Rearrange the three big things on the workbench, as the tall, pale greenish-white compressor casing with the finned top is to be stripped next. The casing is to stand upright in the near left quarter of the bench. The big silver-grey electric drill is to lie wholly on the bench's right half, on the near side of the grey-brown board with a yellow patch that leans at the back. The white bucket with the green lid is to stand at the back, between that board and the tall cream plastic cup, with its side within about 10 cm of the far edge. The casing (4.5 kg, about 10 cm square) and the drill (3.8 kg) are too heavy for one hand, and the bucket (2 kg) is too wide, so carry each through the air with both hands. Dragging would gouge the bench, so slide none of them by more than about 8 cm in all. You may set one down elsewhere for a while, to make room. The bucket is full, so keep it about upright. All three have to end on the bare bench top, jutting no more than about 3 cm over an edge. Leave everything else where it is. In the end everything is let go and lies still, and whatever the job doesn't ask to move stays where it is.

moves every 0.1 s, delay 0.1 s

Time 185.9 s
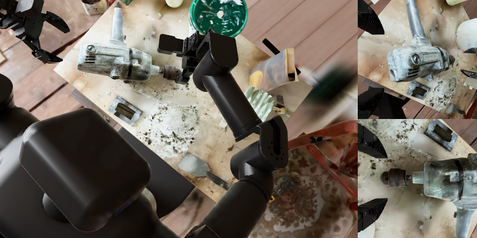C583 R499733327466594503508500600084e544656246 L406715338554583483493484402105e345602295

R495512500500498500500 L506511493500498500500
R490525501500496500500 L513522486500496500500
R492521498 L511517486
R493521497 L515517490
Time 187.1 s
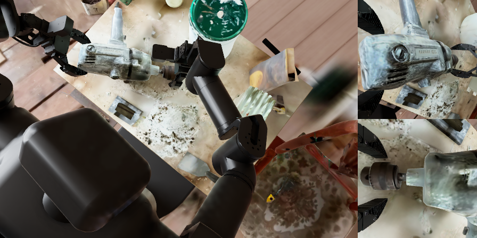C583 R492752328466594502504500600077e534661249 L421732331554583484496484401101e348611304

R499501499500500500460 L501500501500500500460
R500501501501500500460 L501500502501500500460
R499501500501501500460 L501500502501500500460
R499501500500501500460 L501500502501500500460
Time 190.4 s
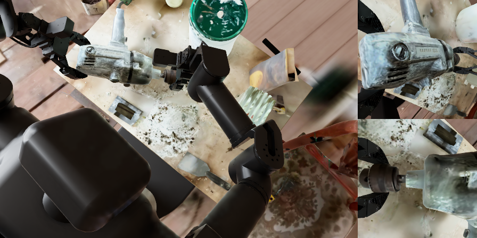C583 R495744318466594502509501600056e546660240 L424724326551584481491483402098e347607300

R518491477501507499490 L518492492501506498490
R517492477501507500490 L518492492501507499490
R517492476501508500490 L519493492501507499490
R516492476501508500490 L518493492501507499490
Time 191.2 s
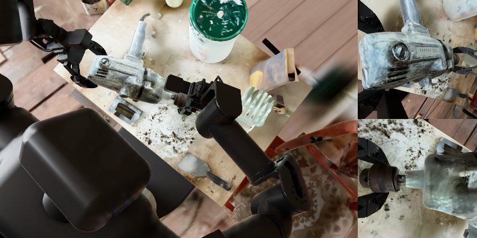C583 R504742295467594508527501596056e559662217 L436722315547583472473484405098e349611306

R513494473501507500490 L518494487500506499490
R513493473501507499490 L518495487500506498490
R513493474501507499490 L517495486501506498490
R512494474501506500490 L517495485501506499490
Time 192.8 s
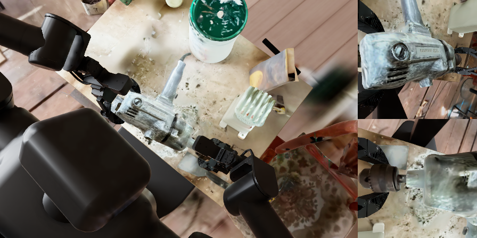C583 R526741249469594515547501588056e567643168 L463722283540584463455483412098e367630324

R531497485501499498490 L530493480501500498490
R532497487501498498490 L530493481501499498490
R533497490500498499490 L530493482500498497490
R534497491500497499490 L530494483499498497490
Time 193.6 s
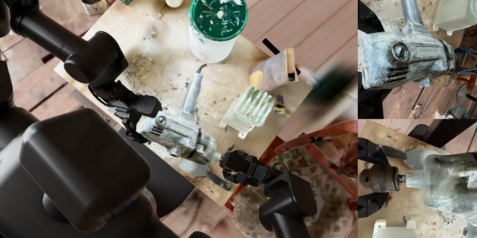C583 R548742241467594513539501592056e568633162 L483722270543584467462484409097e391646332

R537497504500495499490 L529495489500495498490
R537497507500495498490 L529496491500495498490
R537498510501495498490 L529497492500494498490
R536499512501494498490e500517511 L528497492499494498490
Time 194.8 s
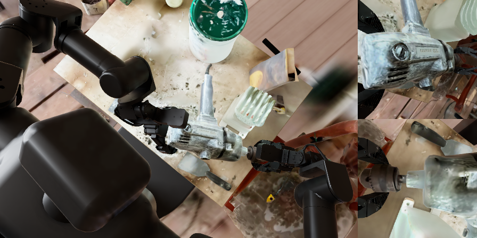C583 R571748249466594506519501598056e569647175 L502728264549584477481484403097e409659328

R509504504 L506504499
R508503503 L505503498
R508499502 L504499498
R506498501 L503497498
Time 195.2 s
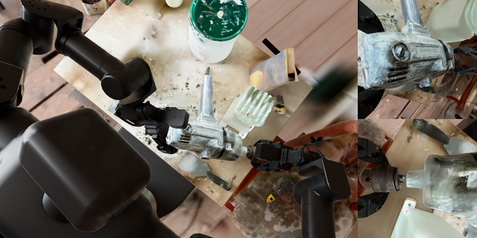C583 R572751249466594506519501598056e568648177 L502732265549584477481485403097e408660328

R505498501 L502497498
R503499500 L501498498
R502500499 L500499498
R502500499 L500499498
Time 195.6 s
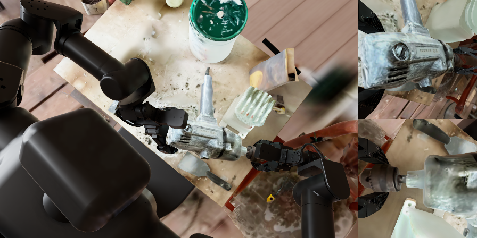C583 R572751249466594506520501598056e568648177 L502732265550583477480485403097e408660328

R501501499 L500500498
R499502498 L499501498
R499502498500500500529 L499501498499500500514
R500501498500500500529 L499501498499500500508
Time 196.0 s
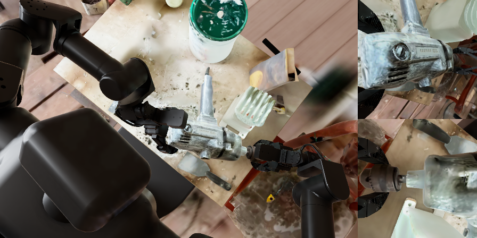C583 R572751249467594507520500598058e568648176 L502732265551583477481485403098e407660328

R500501498500500500526 L499500498500500500507
R499501499500500500511 L499500498
R499500498 L498501497
R500500498 L498501497
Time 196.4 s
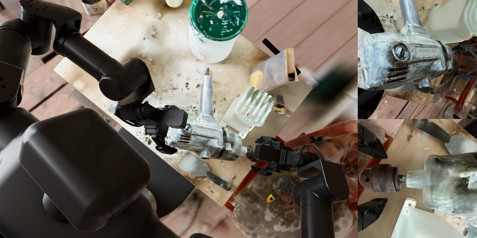C583 R571752249467594507520499598084e568648176 L502732265551583477481485403105e407660327

L499500498
hold
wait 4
R501495500 L495495502
R503489499 L490491503
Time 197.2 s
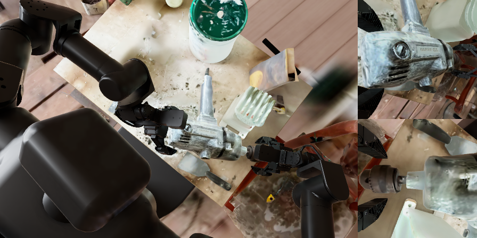C583 R572751248467594507520500598084e568647175 L501731264551583476480484403105e405659328

R507477500 L480481509
R512467500 L473472513
R512462507504503506521 L490467521500503495500
R509462513506506513521 L510466527500505490500
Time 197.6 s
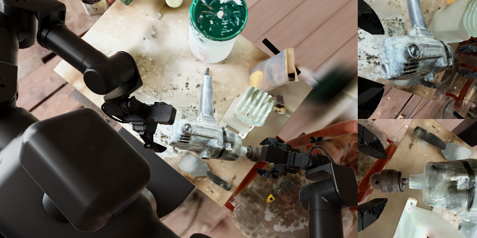C583 R574740248462592509522500598088e569644174 L493721267552581473477483404105e398653331

R509470516506507513517 L524474529501504489500
R505476520506506511507 L529482524501504490500
R501480519505505510500 L528488521501504492500
R501479520505505509500 L529489521500503493500
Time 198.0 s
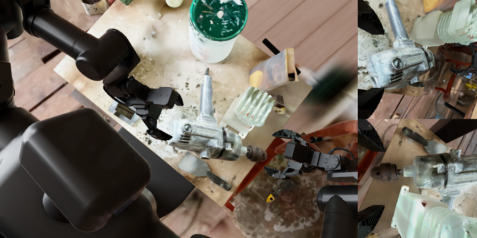C583 R575729254447583519531498595106e570644176 L503713276560574469468487406105e395647333

R501479520505505510500 L532489520500504492500
R500479520505504510500 L531490520500504492500
R501479519505505510500 L530491520500503492500
R501477520506505510500 L532490520500503492500
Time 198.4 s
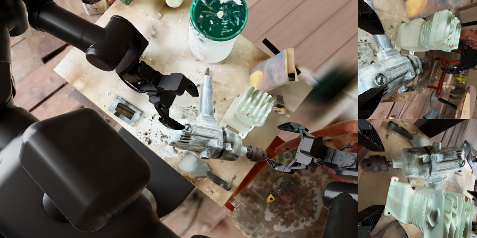C583 R575720262437572528538498592106e570646180 L515709283566566464461490409105e399646334

R502479518505505510500e498510509 L531491519500504492500
R501478518505505510500e498510509 L531491520501504492500
R501479518505506511500 L530492520500503492500
R501481515504505510500 L528492518500503493500
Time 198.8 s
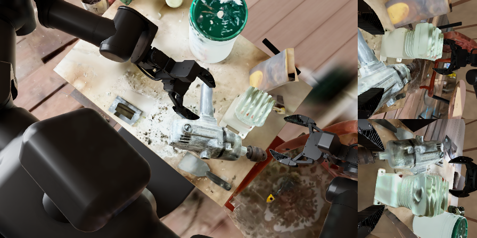C583 R575711268429559538545498589106e569649183 L528705289571558459454494412105e403647335

R501488510503503505500 L517496514500502496500
R501489510503502504500 L515495511500501496500
R500488510503502505500 L516496511500501496500
R500489510502502505500 L515496510501502496500
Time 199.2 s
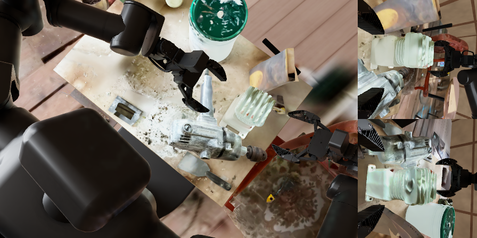C583 R575707272426552542549499587106e569650185 L535703293573553457451496413105e407648335

R501491508502502504500 L512497510501501497500
R501492508502502503500 L510497508500501498500
R500494506 L508498506
R500495505502501502500 L507498506501500498500
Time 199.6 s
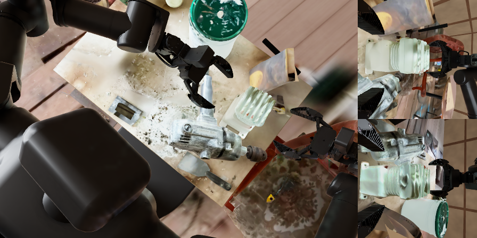C583 R576704274425548545551500586106e569651186 L538702295573551455449498414105e410648335

R500494505 L506497505
R500496504501500502500e503495503 L505498505500501498500
R499496504e503495503 L505498505
R501497503500501500500 L505499506
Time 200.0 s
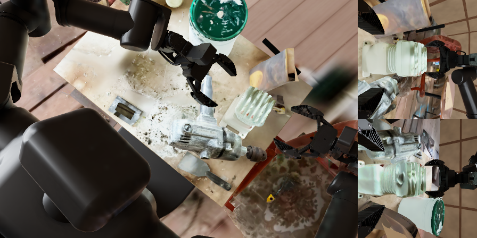C583 R575702275423545546552501586106e569650187 L540701297574549454448499415105e411649335

R501497503 L504499503
R500498502 L503499503
L501499503
L501499502
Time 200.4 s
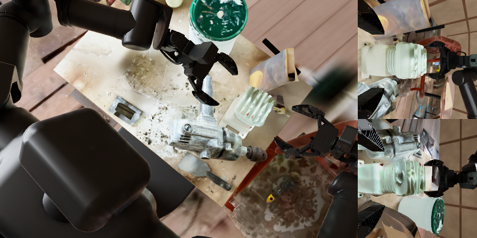C583 R576702276424545547553501585106e570649187 L541702297574549454448499415105e412649335

L501499502
L501499502
L501499502
hold
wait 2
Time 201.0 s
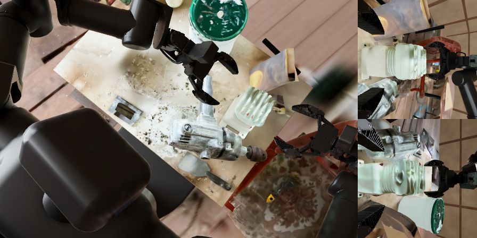C583 R576702276424545547553500585106e570650186 L541701298574549455448500415105e414649334

hold
R488507507 L511507494500501499500
R476513513501501501500 L522514487
R473516510 L520517484499502501500
R473517510 L520518485
R473517514 L523519485
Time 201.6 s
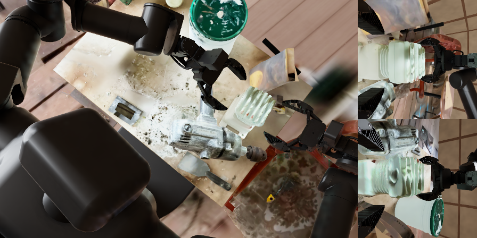C583 R567706282425544549554499584106e569651186 L551706293574549453446500416105e421652332

R475515512 L519517484
R500500500 L500500500
R500500500500500500500 L500500500
R508500501500502498500 L504502500
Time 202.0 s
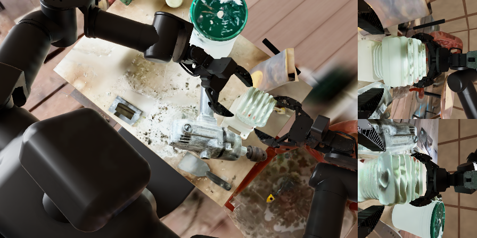C583 R565708284425544549554500584106e568653187 L554709291574549453446500416106e426655330

R498502501 L502503496
hold
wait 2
R500502498500498500500 L498501498500498499500
R500503495499496500500 L497502497500496499500
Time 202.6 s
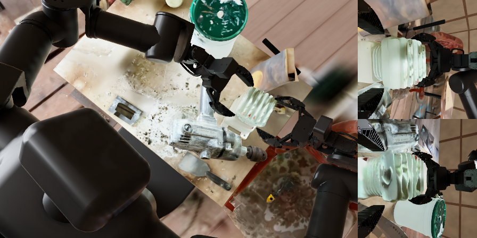C583 R565708284424544548553500585106e568653187 L555709290575548454447501415106e426655330

R499504497 L498503495
R498503501 L500504496
R494505503 L504505497
R492506504 L507506495
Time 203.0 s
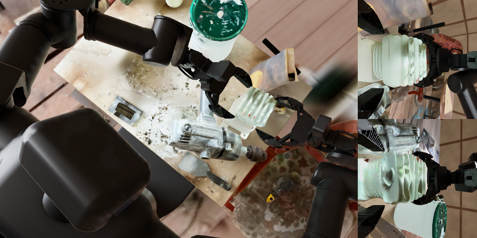C583 R564710284423545546552500586106e568653188 L555710289576548456449501414106e426656330

R490505504 L507505495
R490506504 L506505495
R491505503 L505504496
R492504502 L504504496
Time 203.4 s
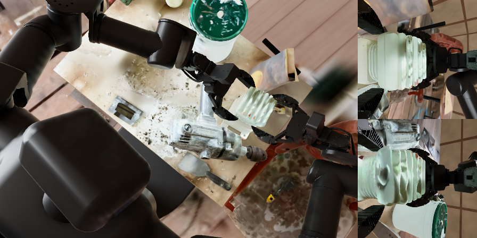C583 R560711286423545546551500586106e567654189 L558711287576548456449500414106e428657328

R495503500500500501460 L503503498500500500460
R497502499500500501460 L501502498500500500460
R499502499500500500460 L500501499500500501460
R500500498500500500460 L500501499500500501460
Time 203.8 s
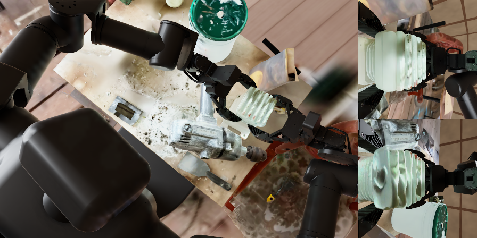C583 R559712286423544546551500586098e567655189 L559712286576548456449501414096e429657328

R500500498500500500460 L500501499500500500460
R500500498500500500460 L499501499500500500460
R502497499 L501498500
R503494500501500500490 L502494500500500499490
R504492500 L503492501
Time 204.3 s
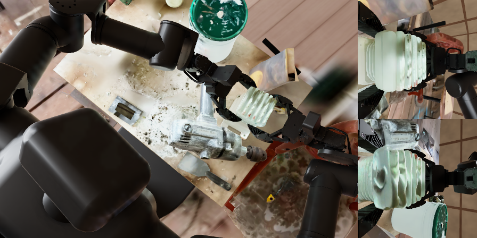C583 R559712286423544546551500586098e567654188 L559712286576548456449501414096e429657328

R505490501502501499490 L503490501500500498490
R506489502 L504488502
R506487503 L505486502500500497490
R507485504503500500490 L506483503500500496490
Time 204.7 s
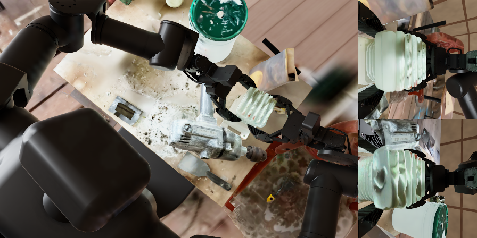C583 R559712286423545546552500586098e567654188 L559712286575549456449500414096e430657328

R508483504504500500490 L507481503500500496490
R509480505504501500490 L508478504500500496490
R509478506504501500490 L509475504500501495490
R510475506504501499490 L509472505500500495490
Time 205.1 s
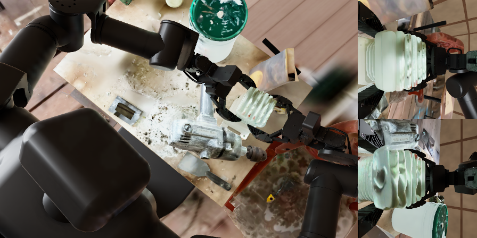C583 R559711285423545546552501586098e568654188 L559711286575549455449500414096e430657328

R510472507504501499490 L509470505500500495490
R510470507505500499490 L510467505500500495490
R510469508505501499490 L510466506501500495490
R509473506504501499490 L509470505500500495490
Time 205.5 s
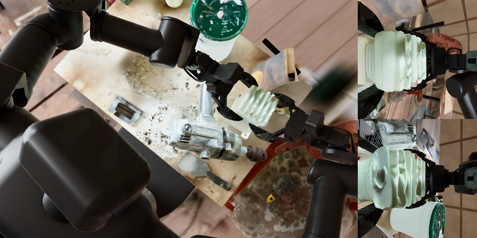C583 R559707286423545546552500586098e568652187 L559707287575549455449500414096e430655329

R509478506504500500490 L509475504500500495490
R508482506504500500490e500500501 L508479504500500495490
R508482505504501500490 L508480504500500495490
R508483505504501500490 L507480503500500496490
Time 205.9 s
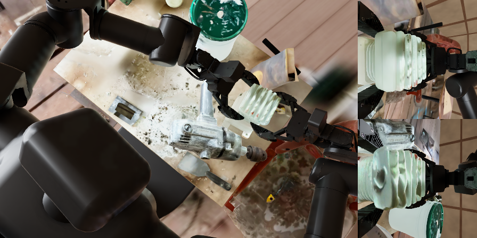C583 R560705286423545546551500586098e569652187 L559705287575548456449500414096e430655330

R508483505504501500490 L507481503500500496490
R508483505504501499490 L507481503500500496490
R508483505504501499490 L507480503500500495490
R508483505504501500490 L508481504500500495490
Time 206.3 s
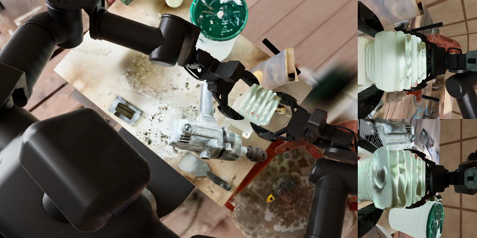C583 R560705286423545546551500586098e568652186 L559705287575548456449500414096e430654330

R508483505504501500490 L508481503500500495490
R508483505504501500490 L508481503500500496490
R508481505504501500490 L508478504500501496490
R508478506504501500490 L508476505500501495490
R508474507505502499490 L508471506500501495490
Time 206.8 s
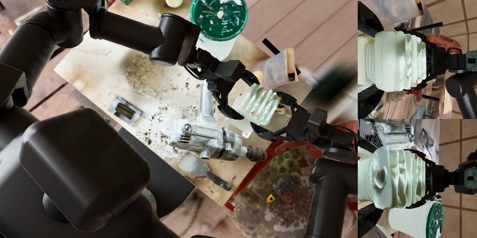C583 R560705287423545546552501586098e569651186 L559705287575548455449500414096e430654330

R508470507505502499490 L507468507500501495490
R507465508504502499490 L507463508501501495490
R506463509504502499490 L506461508500502496490
R506461509505502499490 L505458508501502495490
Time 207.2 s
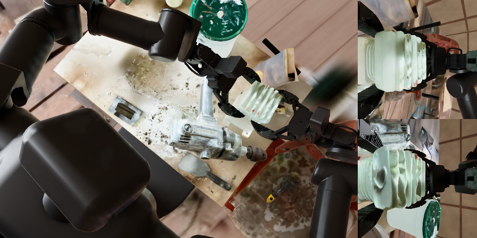C583 R559699288424545548554501584098e570649184 L559699288574549453447500415096e429651332

R504461508505502499490 L504458508501501495490
R501461506504502500490 L501459506500501495490
R499462506504501500490 L499460506500501495490
R496462507505501499490 L496460507501501495490
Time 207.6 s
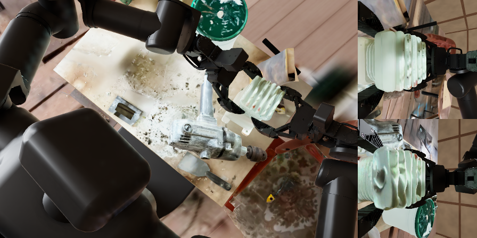C583 R557691289425545549555501583098e571645180 L556691289573549452445500416096e427647334

R493463507505501499490 L494461507501501495490
R489465508504500499490 L490463508500501495490
R486467509504500499490 L487465509500500495490
R483469511505499499490 L484467511501499495490
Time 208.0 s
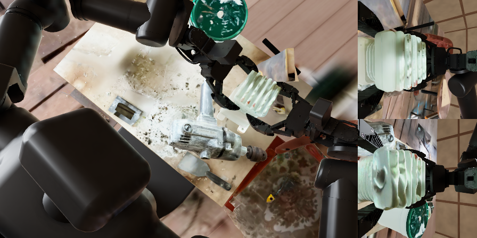C583 R550685291426545550556501583098e571642178 L550685291573549452445500417096e421643337

R482471512505499499490e500500500 L483469512501499495490
R480473515504499499490e500504504 L481472515501499495490
R479476516504499500490 L480475516501499496490
R478479516504498500490 L479478517501499496490
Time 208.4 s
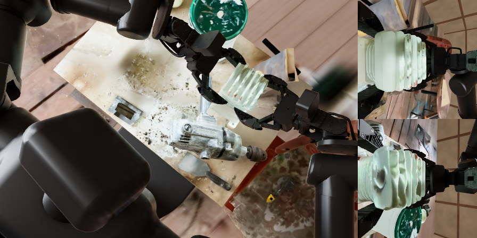C583 R540681295425545549555500584098e571643180 L540681295573549453446500416096e410640338

R477480517504498500490 L479480517501499495490
R477483518504498499490 L478483518501499495490
R476486517504498500490 L477486517501499496490
R476488517504498500490 L477488517501499496490
